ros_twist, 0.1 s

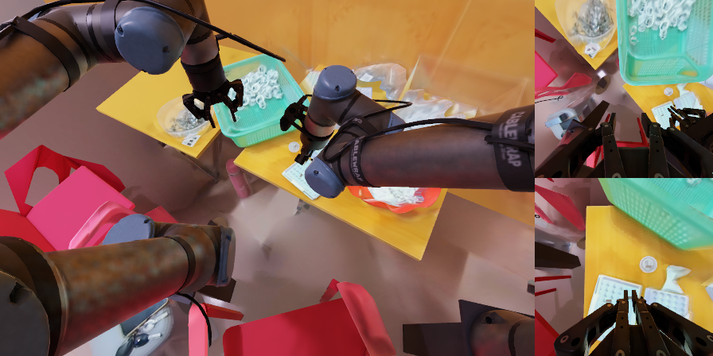R 380 98 35, 8 22 -97, 94 -34 0, 11. L 337 299 220, -1 0 -100, 51 -86 -1, 51. Camera -60 26 657, 48 23 -85, 25 -96 -12

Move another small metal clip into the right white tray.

right_twist: {linear: {x: -0.006, y: -0.003, z: -0.001}, angular: {x: 0.00, y: 0.00, z: 0.00}}
right_gripper: {position: 0.000}
left_twist: {linear: {x: 0.000, y: 0.000, z: 0.000}, angular: {x: 0.00, y: 0.00, z: 0.00}}
left_gripper: {position: 0.050}
